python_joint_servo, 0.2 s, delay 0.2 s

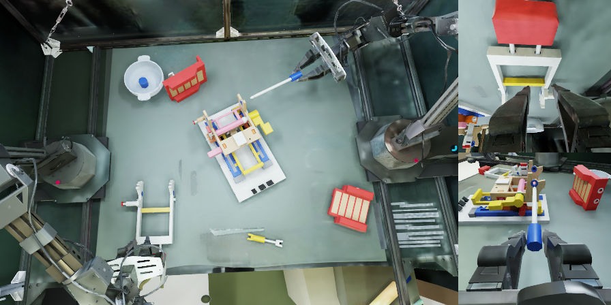R joints -75 14 40 71 77 37, 213 -195 111, -38 86 -35, 92 40 -1, 18. L joints -57 17 15 14 83 22, -220 257 71, 48 1 -88, -8 100 -3, 25. Camera -204 20 861, 26 -1 -97, -6 -100 -1
right.servo_j([-1.310, 0.251, 0.691, 1.248, 1.344, 0.643])
right.gripper.move(0.018)
left.servo_j([-0.992, 0.297, 0.263, 0.248, 1.443, 0.390])
left.gripper.move(0.025)

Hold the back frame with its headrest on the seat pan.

right.gripper.move(0.000)
left.servo_j([-1.039, 0.331, 0.300, 0.261, 1.456, 0.410])
left.gripper.move(0.026)
